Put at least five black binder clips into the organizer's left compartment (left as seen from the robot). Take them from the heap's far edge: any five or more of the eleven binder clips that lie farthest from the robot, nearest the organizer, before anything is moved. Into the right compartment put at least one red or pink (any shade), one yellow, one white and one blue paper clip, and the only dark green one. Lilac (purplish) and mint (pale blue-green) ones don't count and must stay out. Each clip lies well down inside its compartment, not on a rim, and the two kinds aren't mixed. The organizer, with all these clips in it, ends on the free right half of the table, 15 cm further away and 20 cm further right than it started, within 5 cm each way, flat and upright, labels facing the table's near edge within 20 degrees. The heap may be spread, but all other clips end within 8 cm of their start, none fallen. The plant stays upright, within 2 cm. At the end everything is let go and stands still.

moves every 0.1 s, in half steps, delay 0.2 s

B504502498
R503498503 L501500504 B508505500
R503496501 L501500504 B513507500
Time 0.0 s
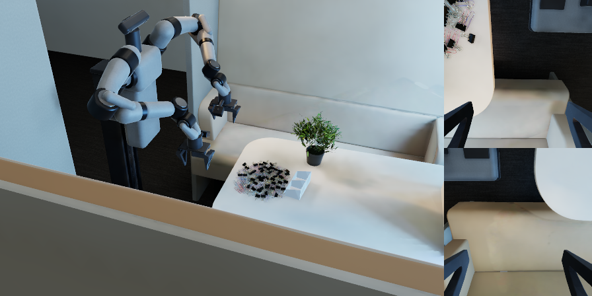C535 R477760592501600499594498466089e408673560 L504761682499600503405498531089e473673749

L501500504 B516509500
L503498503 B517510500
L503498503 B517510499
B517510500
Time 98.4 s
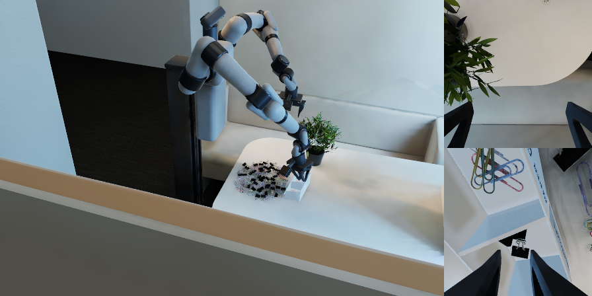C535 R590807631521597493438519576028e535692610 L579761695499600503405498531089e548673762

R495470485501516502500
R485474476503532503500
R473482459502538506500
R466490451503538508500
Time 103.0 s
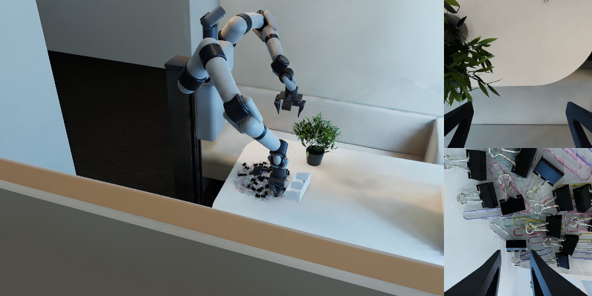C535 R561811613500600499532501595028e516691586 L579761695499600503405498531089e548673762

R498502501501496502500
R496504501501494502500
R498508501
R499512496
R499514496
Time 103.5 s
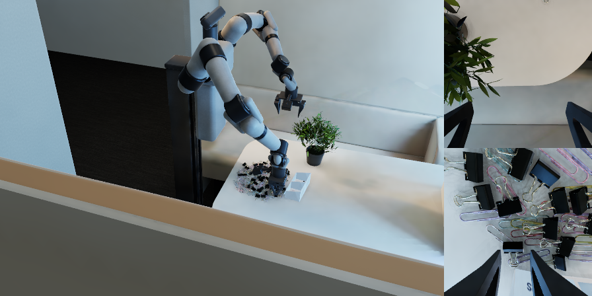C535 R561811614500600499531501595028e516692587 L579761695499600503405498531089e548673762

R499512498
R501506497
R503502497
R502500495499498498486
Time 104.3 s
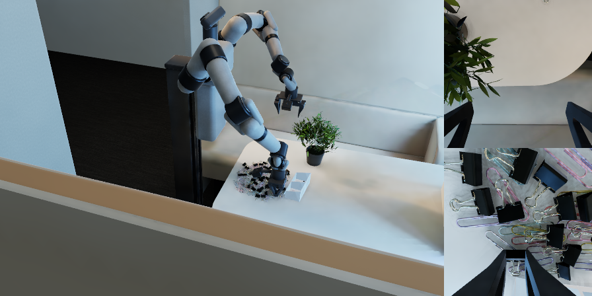C535 R560813614500600499530501595018e516693587 L579761695499600503405498531089e548673762

hold
R499492498500500500507
R499482498
R499464496
R499450492
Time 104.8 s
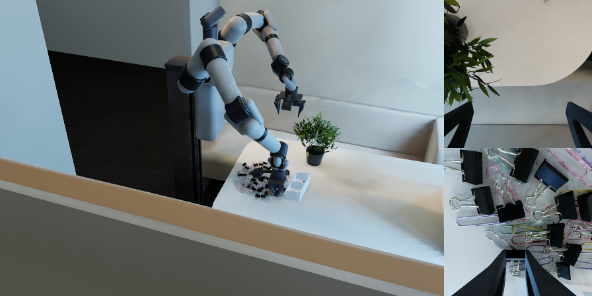C535 R561813615500600500529500596018e516692587 L579761695499600503405498531089e548673762

R496448478
R490452472494504502500
R490472478
R491488482
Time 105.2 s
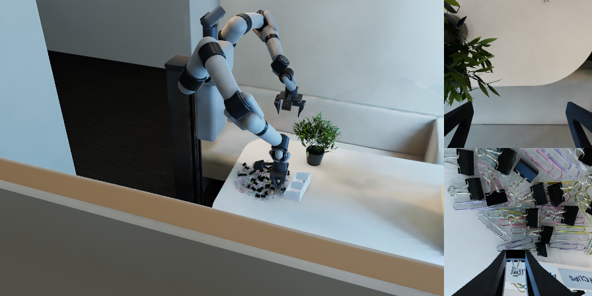C535 R562803617501600501527499596018e516687586 L579761695499600503405498531089e548673762

R491498482
R489498481
R490498482
R490498482
R493498486
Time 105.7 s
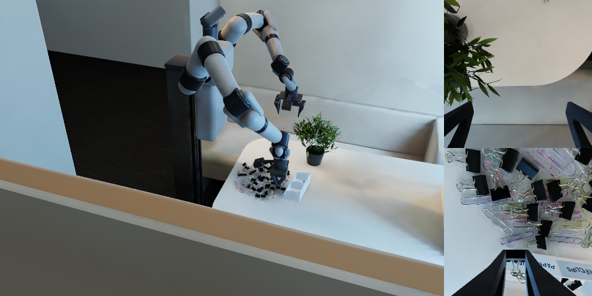C535 R561802616501600500528500596018e515685585 L579761695499600503405498531089e548673762

R497498492
hold
hold
hold
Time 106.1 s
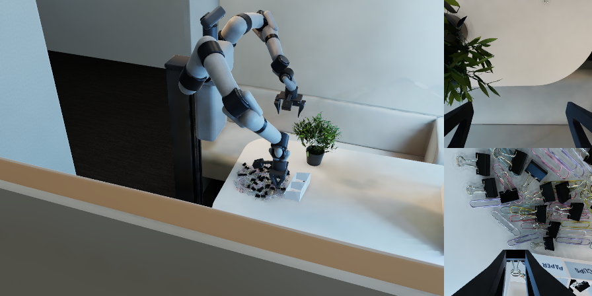C535 R560802615499600500529500596018e514685585 L579761695499600503405498531089e548673762

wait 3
R506498504505504502500
R510496509508508504500
R529492517510512503500
R538488531510510505500
R549492544510508505500
R563492569511506502500
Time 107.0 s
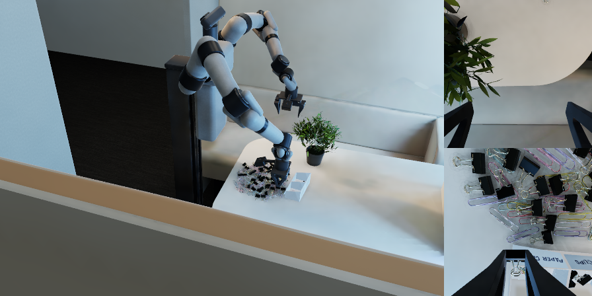C535 R564800614496600504537498593018e516685586 L579761695499600503405498531089e548673762

R549496561509502501500
R546500558508502504500
R552504558508504504500
R556500563509504501500
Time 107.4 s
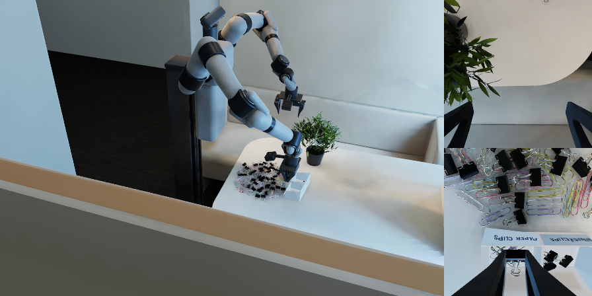C535 R574799621493599509543495590018e522689591 L579761695499600503405498531089e548673762

R554500570511504502500
R556506567512506504500
R546516558512506504500
R530522555513506506500
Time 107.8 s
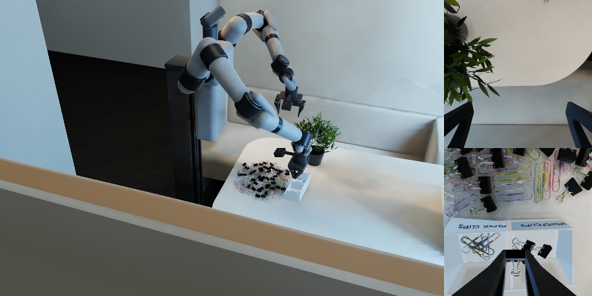C535 R584799628492599514548492587018e527694596 L579761695499600503405498531089e548673762

R512530540508502504500
R504532530
R502528525
R507522525
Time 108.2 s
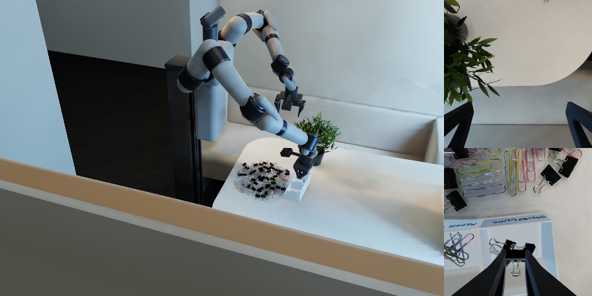C535 R586805631490598518551490585018e531700602 L579761695499600503405498531089e548673762

R509514525
R507510527
R507504525504498499514
R504504524504498499510
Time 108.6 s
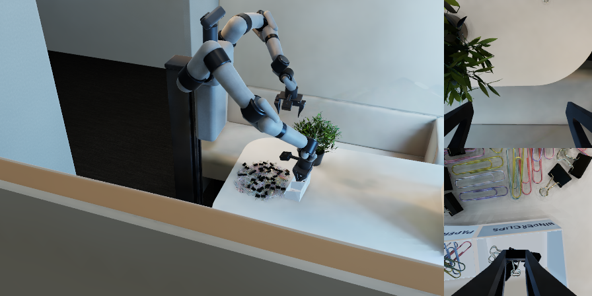C535 R587808632490598518551490585020e532702604 L579761695499600503405498531089e548673762

R504502524504498499505
R508500523
R508500523
R506500523
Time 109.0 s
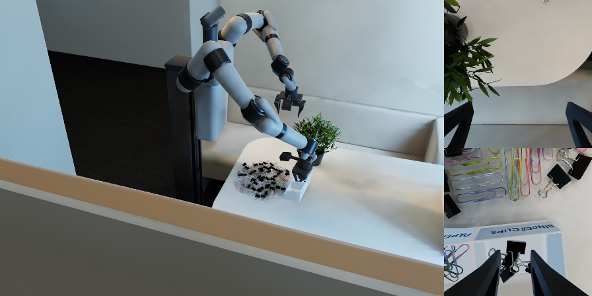C535 R587808632489598518552490585028e532703605 L579761695499600503405498531089e548673762

R505490520
R503484508
R501474502
R501468491
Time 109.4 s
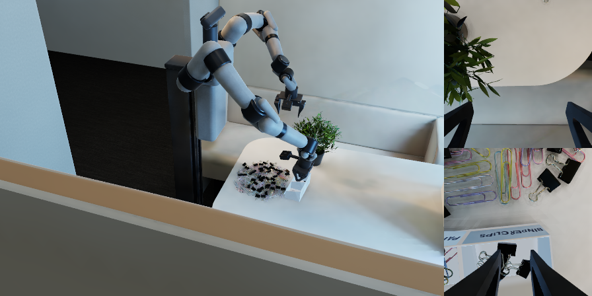C535 R587807637490597521549487586028e532702605 L579761695499600503405498531089e548673762

R498470482492518501500
R493478479487532500500
R482486496485536501500
R478492504485538501500
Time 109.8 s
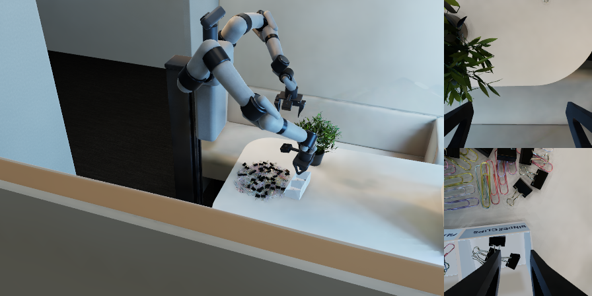C535 R587801641493598519559489580028e530698601 L579761695499600503405498531089e548673762

R470496517487536500500e475494473
R467500522487536500500e480502479
R467506520488538502500
R462514520489538504500
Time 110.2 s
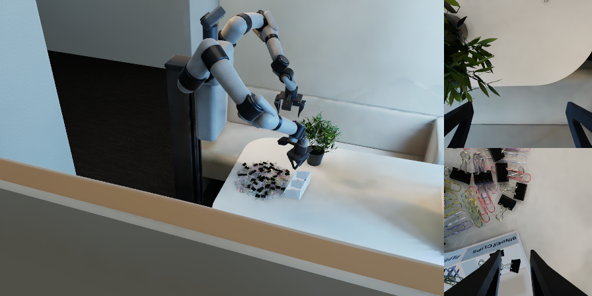C535 R585799647499599512575492566028e527697597 L579761695499600503405498531089e548673762

R470520513489538504500
R477524514489536504500
R483530512491530503500
R486528520494522502500
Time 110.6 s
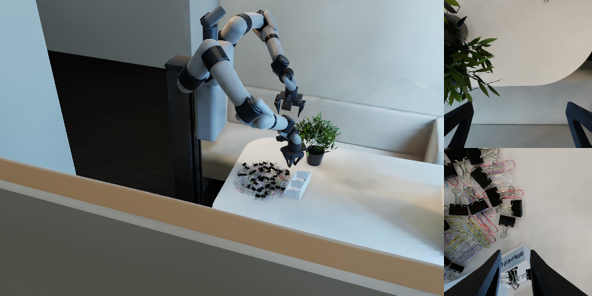C535 R580803648501600503591498542028e526700597 L579761695499600503405498531089e548673762

R491524512496520501500
R492516503497514503500
R497514503499506503500
R498512505
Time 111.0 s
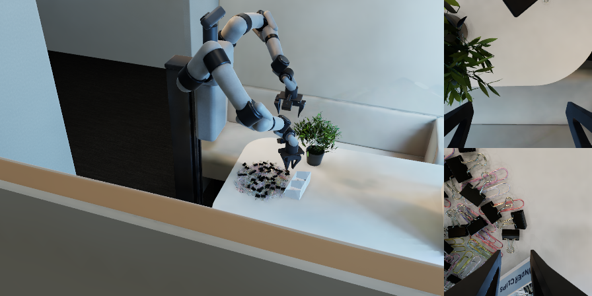C535 R578807650500600499595500530028e527704600 L579761695499600503405498531089e548673762

R497512503
R499512503
R501510502
R499508504
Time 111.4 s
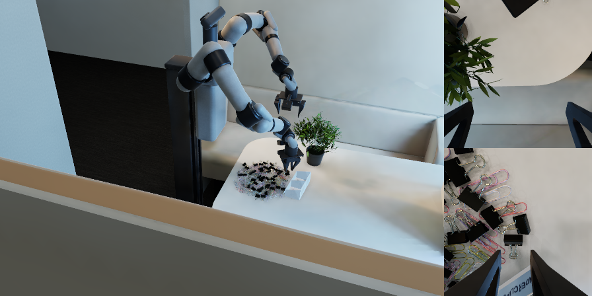C535 R578809650499600499596501529028e527706601 L579761695499600503405498531089e548673762

R502508506
R503506503
R501502504
R503498503
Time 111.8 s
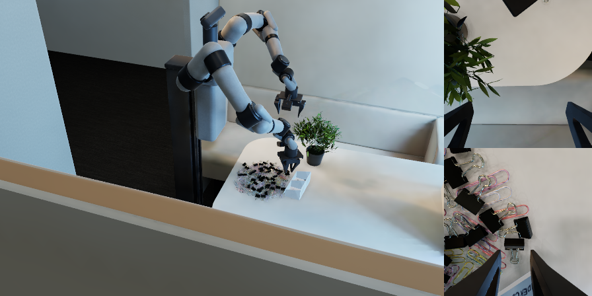C535 R577811650498600499596502529028e527707602 L579761695499600503405498531089e548673762

R503498503
R503498503
R503498503
hold
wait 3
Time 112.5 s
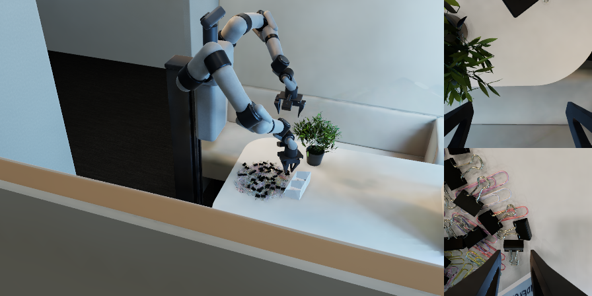C535 R578811650499600499596501529028e527707602 L579761695499600503405498531089e548673762

R497502499
R495504498499498498500
R495508498
R494514496
R492516496
R493516498
